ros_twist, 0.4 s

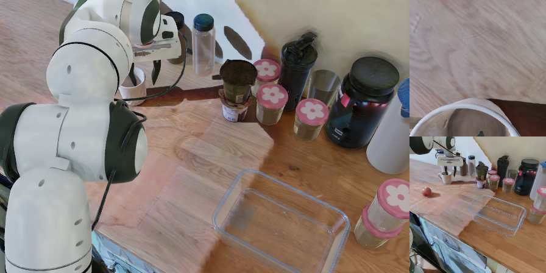R 662 295 66, -7 7 -100, 68 -72 -9, 43. Camera 41 -239 882, 52 28 -81, 48 -88 0

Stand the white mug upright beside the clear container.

twist: {linear: {x: -0.002, y: 0.000, z: -0.001}, angular: {x: 0.00, y: 0.00, z: 0.00}}
gripper: {position: 0.044}
